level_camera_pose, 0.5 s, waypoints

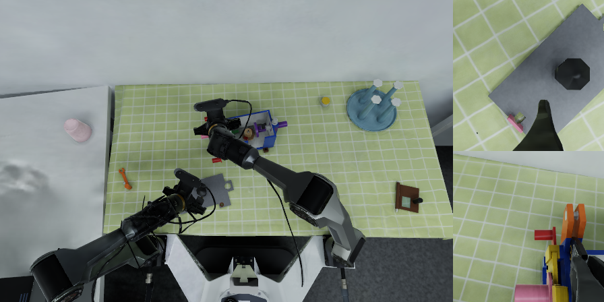R -81 824 396, -13 76 64, 98 1 20, 5. L -162 905 164, 19 92 33, 87 0 -49, 53. Camera 999, -5 94 33, 100 6 0
R480706349487576564598501520005 L460726291519592533587500451053

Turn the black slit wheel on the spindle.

R480706346487574566598500520003 L460726291519592533587500451054
